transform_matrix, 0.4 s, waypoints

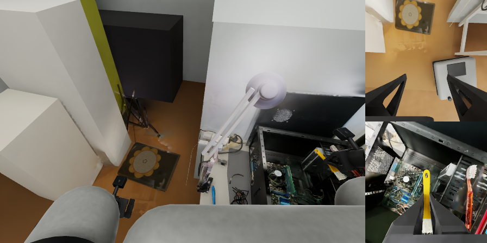R 402 -509 230, 44 13 -89, 21 -98 -3, 12. L 297 317 37, 33 -6 -94, -17 -99 1, 89. Base. Camera 65 62 790, 70 0 -72, 0 -100 1
right matrix: 0.872 0.210 0.443 0.402 0.171 -0.977 0.126 -0.509 0.459 -0.034 -0.888 0.230; gripper: 0.012
left matrix: 0.928 -0.169 0.332 0.297 -0.157 -0.986 -0.063 0.317 0.338 0.007 -0.941 0.037; gripper: 0.089
base: 0.000 0.000 0.000

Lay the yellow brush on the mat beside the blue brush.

right matrix: 0.896 0.136 0.423 0.411 0.081 -0.986 0.146 -0.358 0.437 -0.097 -0.894 0.220; gripper: 0.000
left matrix: 0.928 -0.169 0.332 0.297 -0.157 -0.986 -0.064 0.317 0.338 0.007 -0.941 0.037
